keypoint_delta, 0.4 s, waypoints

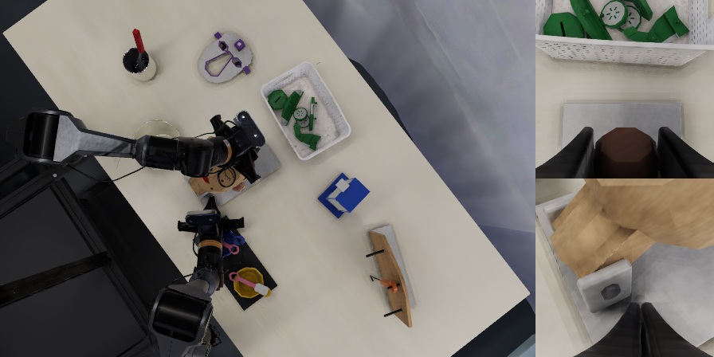R -142 1156 -10, -5 64 77, 100 0 7, 0. L -38 1009 125, 41 87 27, 55 0 -84, 34. Camera 1175, 0 100 4, 100 0 0

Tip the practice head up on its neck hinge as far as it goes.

R501505497502508492502508492 L429471454535466529549465514
